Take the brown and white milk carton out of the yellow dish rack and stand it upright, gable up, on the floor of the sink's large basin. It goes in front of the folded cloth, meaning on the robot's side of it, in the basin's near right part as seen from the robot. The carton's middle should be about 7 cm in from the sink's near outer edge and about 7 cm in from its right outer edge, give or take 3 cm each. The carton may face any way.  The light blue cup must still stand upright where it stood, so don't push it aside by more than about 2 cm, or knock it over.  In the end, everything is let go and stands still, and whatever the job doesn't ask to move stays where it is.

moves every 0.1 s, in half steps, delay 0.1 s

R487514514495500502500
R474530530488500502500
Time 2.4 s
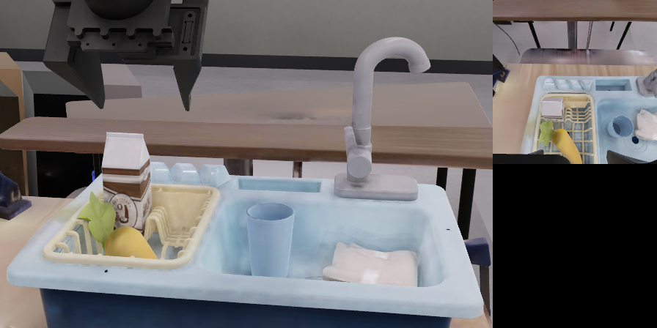C519 R477537397510568573599499486074

R463548545483502504500
R464564548479504504500
R471562542479508504500
R478548536484508502500
R486534527488508502500
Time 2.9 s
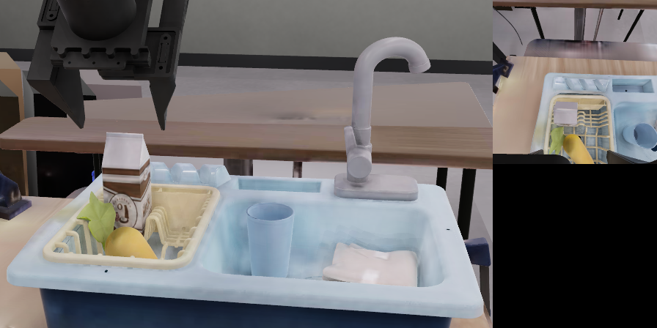C519 R470544404508574567599499489074

R491532520490508502500
R494534519490506502500
R492536518488504502500
R493536517488504502500
R493534517490504502500
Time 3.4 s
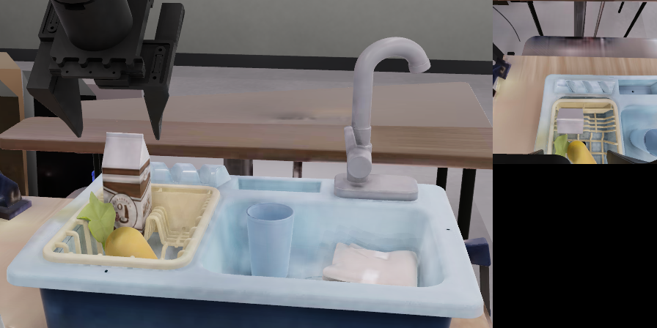C519 R469548408509577564599500487074

R492532514490504502500
R492532514490504502500
R493530512491504500500
R495528507491504500500
R496524505493502501500
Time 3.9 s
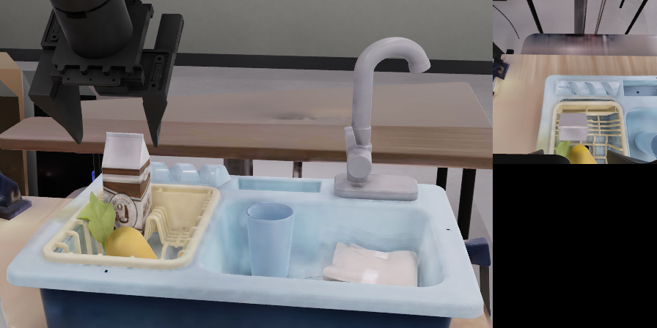C519 R468550411508578562599500486074

R497520503494502499500
R497520503494502499500
R497520503494502499500
R497520503494502499500
R497518501493502501500
R498512499
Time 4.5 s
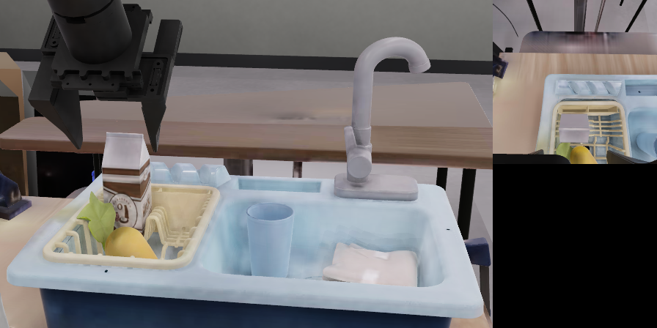C519 R468552411509579560599500486074

R498506499
hold
hold
hold
hold
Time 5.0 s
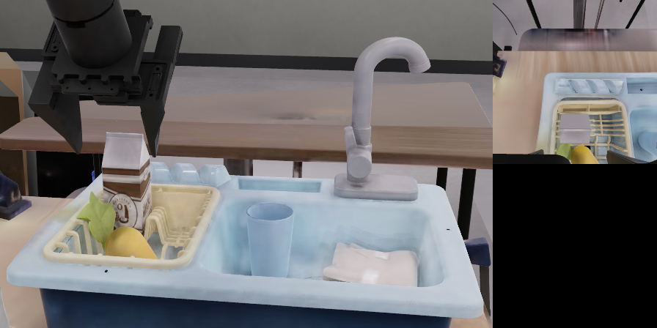C519 R468553411509580559599500485074

R500516509
R500528520
R501526518
R502528516
R504526517503502499500
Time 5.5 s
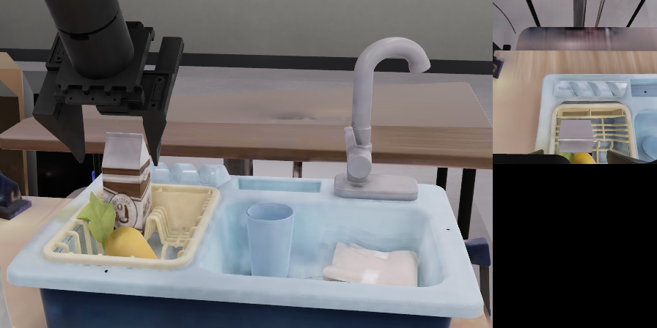C519 R468556414509580559599500485074

R504530517
R505534509
R504536502
R504536500494500499488
R504536500494500499488
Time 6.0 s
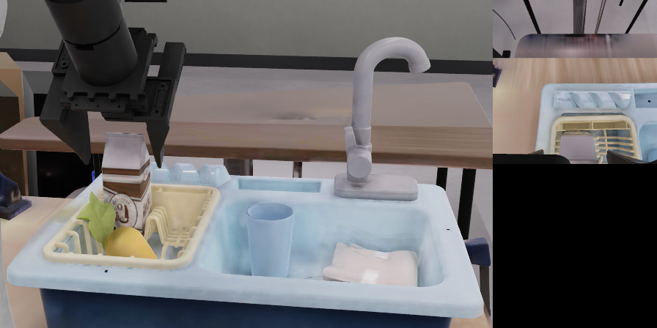C519 R468558418509579561599500485068

R504534502
R506530502
R505524498
R504520495
R505518493
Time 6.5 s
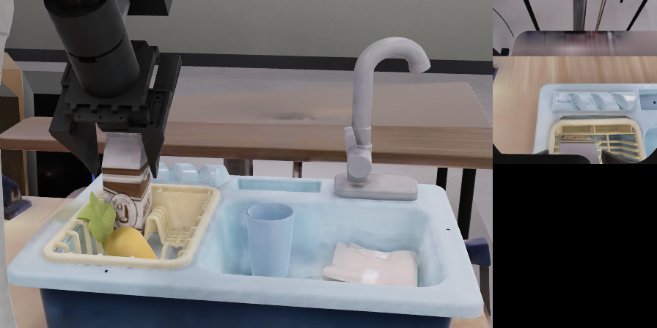C519 R468561420509579560599500485061

R505516493
R505516493
R505516493
R504518491
R504516491
R503512493
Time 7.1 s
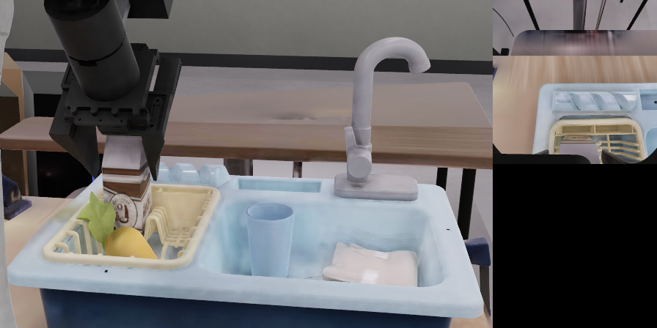C519 R468562419509580560599500485061

R502504496
hold
hold
hold
hold
R500498500500500500460
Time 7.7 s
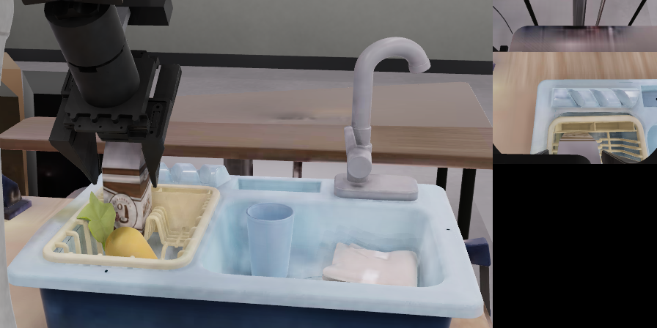C519 R468563419509580559599500485061

R500498500500500500460
R500498500502500501460
R502498501502500501466
R500498500500500500466
R500498500500500500467
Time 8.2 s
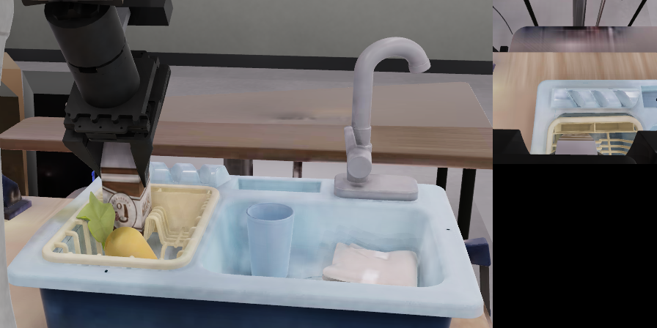C519 R468563419509580559599500485034

R501490503502500501490
R499482506504500500490
R500464509
R500448511506500501490
R500424515511500500490
R500402524515500500490
R500388524515500500490
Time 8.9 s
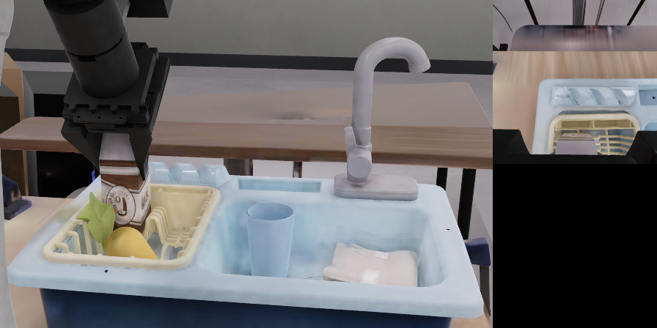C519 R468560418509581558599499485034

R501380522515500500490
R500408520513500499490
R501442518511500500490
R500470509506500501490
R499478506
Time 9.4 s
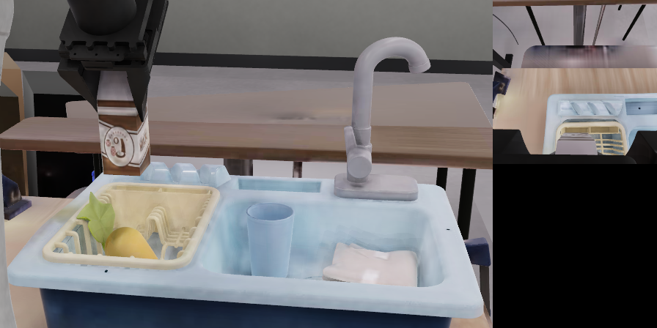C519 R468546420509579561599500485034

R501478507
R501478507
R501478507
R501484507
R499492502
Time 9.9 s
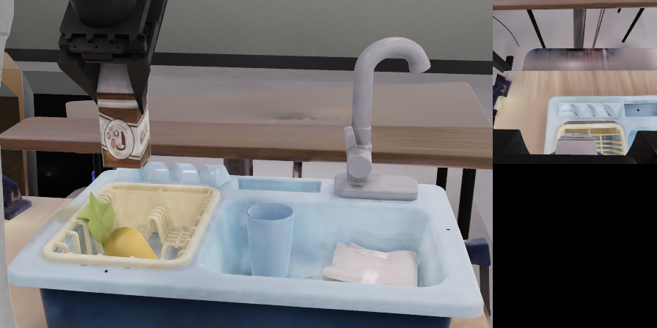C519 R468544421510578562599500485034

hold
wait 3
R521500487
R541500476
R562500462
R568498449498496499490
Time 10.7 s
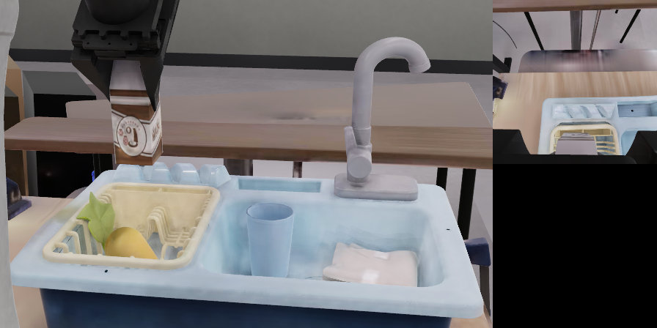C519 R473544420511578562599500483034

R567494446500494500490
R540494458500492500490
R539500456498492499490
R545504452497492501490
R558506442497492501490
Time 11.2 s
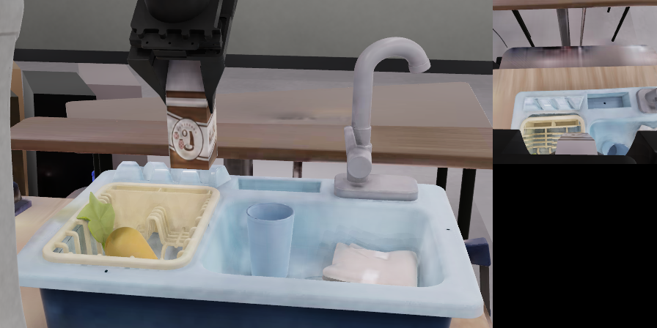C519 R487543413511578562598500482034

R544502454497494501490
R540502454497492501490
R544502454497492501490
R555500448499492502490
R543500457500492500490
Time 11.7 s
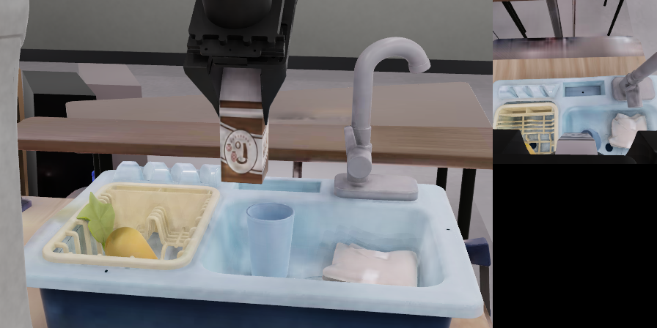C519 R500543405511579560598501482034

R540498458501492498490
R543500456500490500490
R555498450500492500490
R541496461501492498490
R540500469503492499490
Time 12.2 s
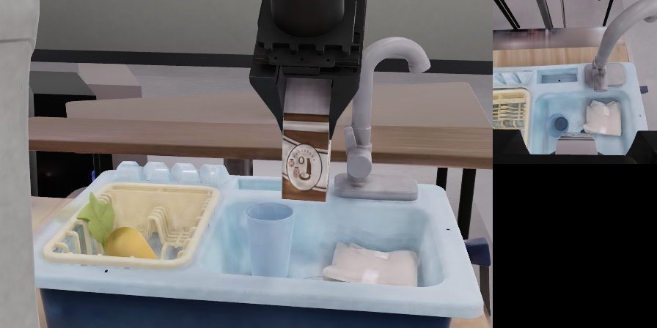C519 R514544396510581558598501481034

R546504470503490499490
R560512463503492499490
R547512472501492498490
R537536481500492500490
R533556484499492502490
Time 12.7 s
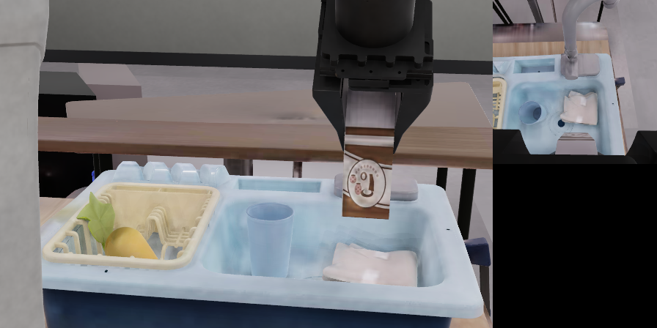C519 R524544388511580559598500482034

R537576481499494502490
R522596479495494507490
R504598486494494508490
R490586493494494508490
R487570494495496507490
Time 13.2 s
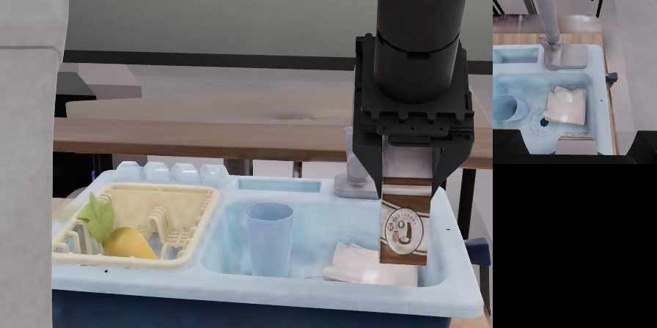C519 R532555386511579561599499484034

R489560495496498505490
R489556495496498505490
R488554493495498507490
R488552493495498507490
R488548493495498507490
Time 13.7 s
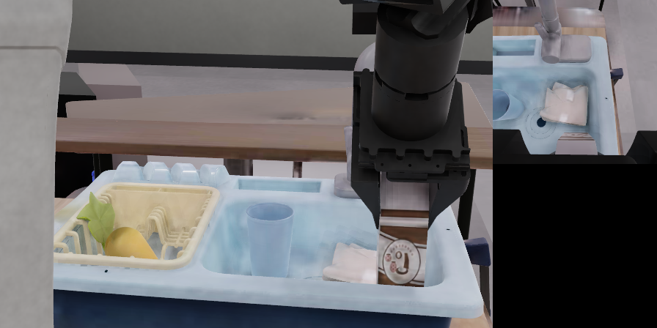C519 R532561386511579561599498485034

R488548493495498507490
R488548493497498507490
R488546493495498507490
R486540492495500507490
R488534493495500507490
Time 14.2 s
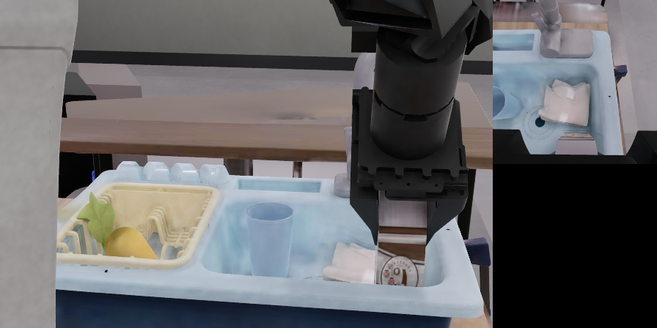C519 R532565386510579561599499486034

R488532493496500505490
R488530493496500505490
R488530493495500507490
R490524493496500505490
R494514498
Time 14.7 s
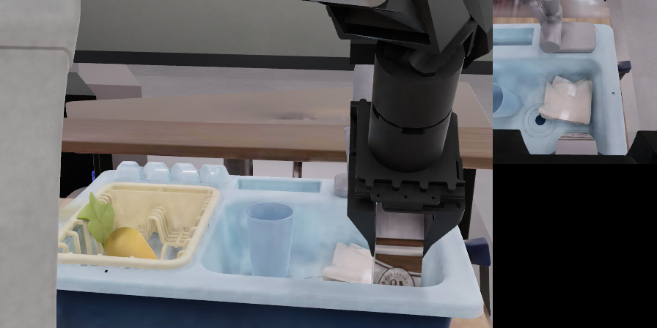C519 R531568385509580560599500486034

R496508500
hold
hold
hold
R500500500500500500526
R500500500500500500526
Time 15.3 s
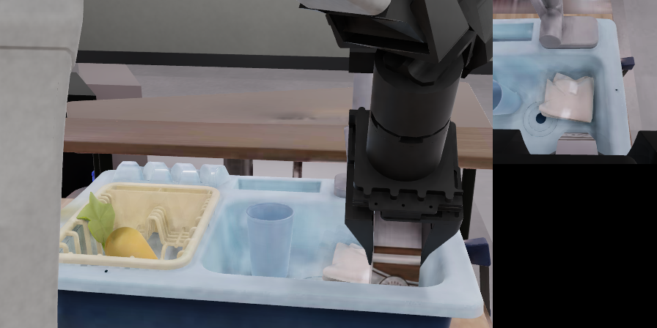C519 R530569385508580559599500486035

R501500498500500500525
hold
hold
hold
hold
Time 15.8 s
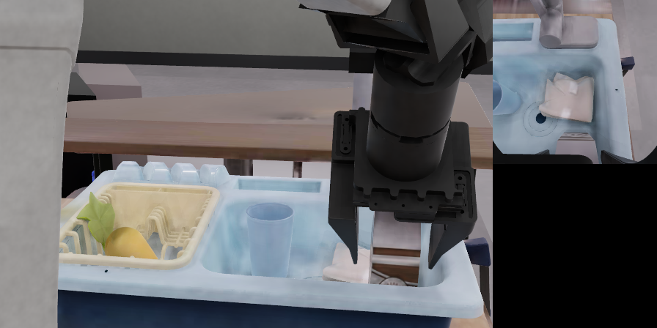C519 R530569385508580559599500486060

hold
R500480500500500500508
R500460500500500500508
R501418498502500501511
R513374506507500494506
R515354487511500490500
R511352459512500488500
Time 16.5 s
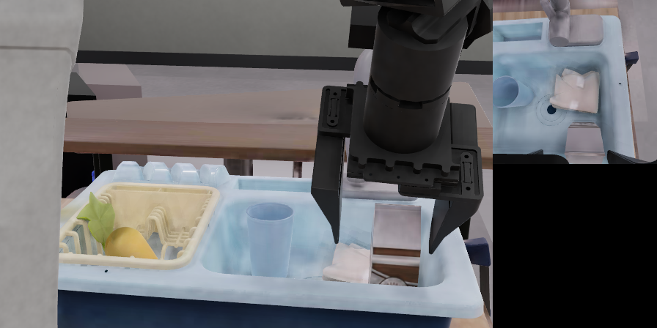C519 R528561382503583555599506485074

R509388460512500488500
R515416487514498482500
R507446503513496486500
R503460503508496491500
R503462503508496491500
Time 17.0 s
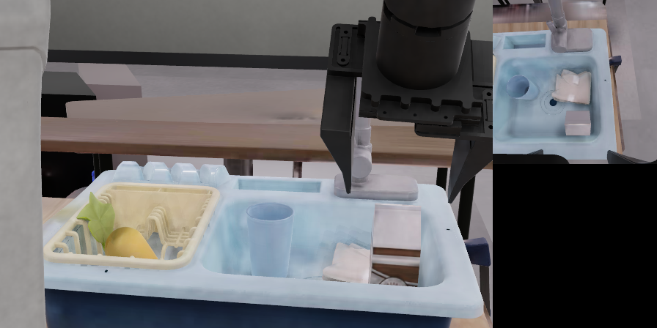C519 R529550377505582557599504484074

R503462503508498491500
R503462503508498492500
R502468501505498493500
R502482501
hold
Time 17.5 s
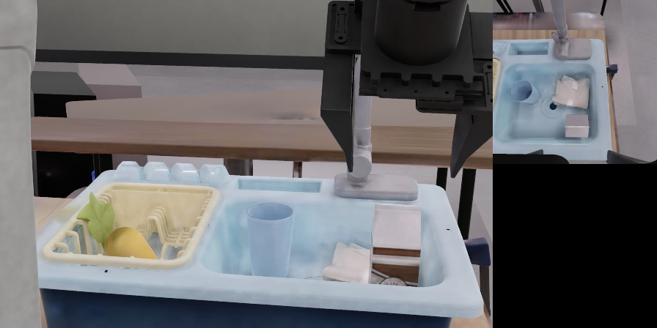C519 R529545378508580560599501486074

R501504498
R501506498
R501504498
R500504500
R500504500
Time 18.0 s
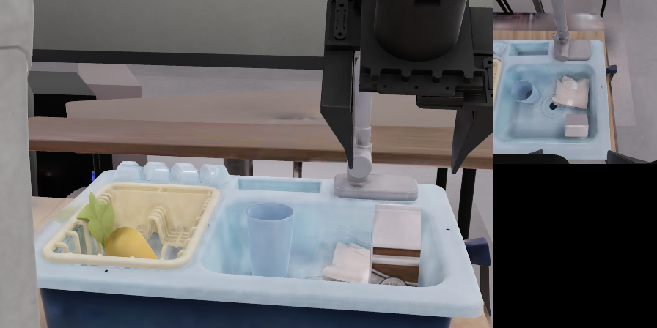C519 R529545378508580560599501486074

R500504500
R500504500
R500504500
R500504500
hold
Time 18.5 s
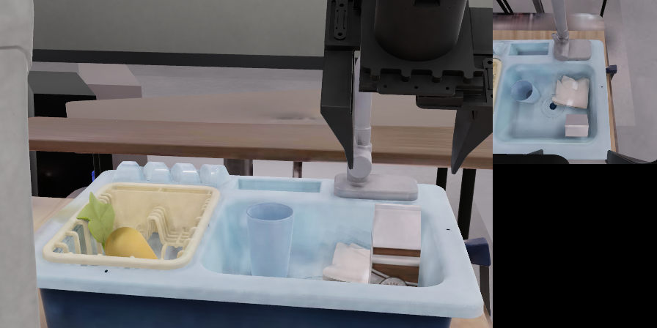C519 R529545377508580560599501486074

hold
hold
hold
hold
hold
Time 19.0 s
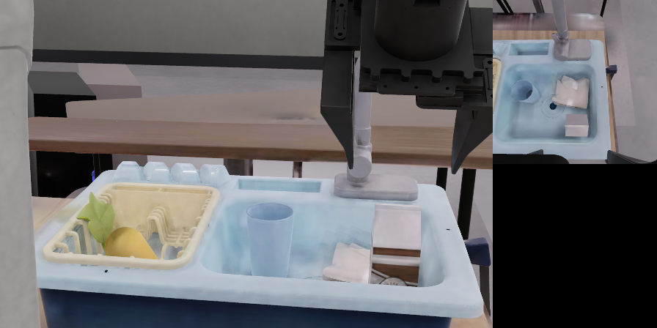C519 R529545377508580560599501486074

done
